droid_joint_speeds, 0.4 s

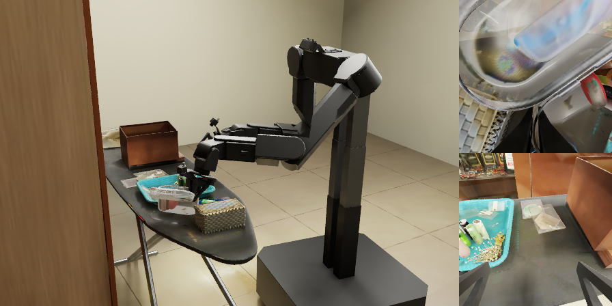R joints 3 5 -2 -104 -6 -1 32, 449 -239 107, 93 -2 -36, -3 -100 -2, 99. L joints 49 -8 -46 56 36 56 -67, 610 166 83, 38 17 -91, 41 -91 0, 6. Camera 1033 1686 823, -32 -88 -34, -94 34 0

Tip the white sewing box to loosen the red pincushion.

[0.00, 0.00, 0.00, 0.00, 0.00, 0.00, 0.00, 0.01, -0.06, 0.00, 0.03, -0.02, 0.03, -0.07, 0.08, 1.00]
